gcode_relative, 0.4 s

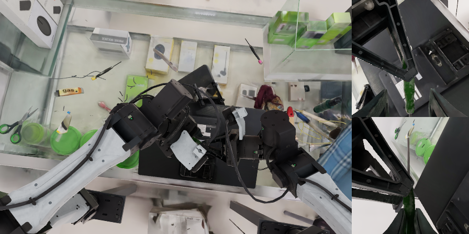R 216 0 167, -6 92 -38, 48 -31 -82, 11. L 224 34 179, -1 -60 -80, -80 49 -35, 40. Camera 138 66 835, 20 3 -98, 16 -99 0

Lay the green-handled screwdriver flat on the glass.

T1 G91 G1 X0.0 Y0.0 Z0.0 A0.0 B0.0 C0.0 S0.0
T2 G91 G1 X0.9 Y-1.4 Z-1.8 A-0.2 B0.2 C0.1 S30.8
